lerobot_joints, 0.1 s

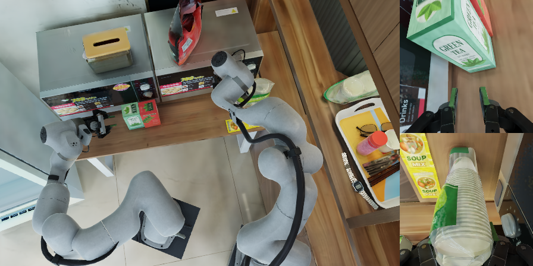R joints 1 41 41 -87 -54 108 -62, 645 67 171, 23 -36 -90, 85 53 0, 64. L joints -33 -80 108 -127 39 129 120, 307 618 71, 63 -43 -64, -77 -48 -43, 32. Camera -111 11 1589, 32 12 -94, 35 -94 0
{"right_j1.pos": 1.0, "right_j2.pos": 41.2, "right_j3.pos": 40.5, "right_j4.pos": -86.8, "right_j5.pos": -54.4, "right_j6.pos": 108.0, "right_j7.pos": -61.9, "right_grip.pos": 74, "left_j1.pos": -33.4, "left_j2.pos": -80.4, "left_j3.pos": 107.8, "left_j4.pos": -126.6, "left_j5.pos": 38.8, "left_j6.pos": 128.9, "left_j7.pos": 119.6, "left_grip.pos": 38}

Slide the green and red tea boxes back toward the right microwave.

{"right_j1.pos": 0.8, "right_j2.pos": 41.4, "right_j3.pos": 40.6, "right_j4.pos": -87.4, "right_j5.pos": -54.4, "right_j6.pos": 108.8, "right_j7.pos": -61.8, "right_grip.pos": 27, "left_j1.pos": -35.1, "left_j2.pos": -80.1, "left_j3.pos": 108.3, "left_j4.pos": -127.0, "left_j5.pos": 38.4, "left_j6.pos": 128.5, "left_j7.pos": 119.6, "left_grip.pos": 37}
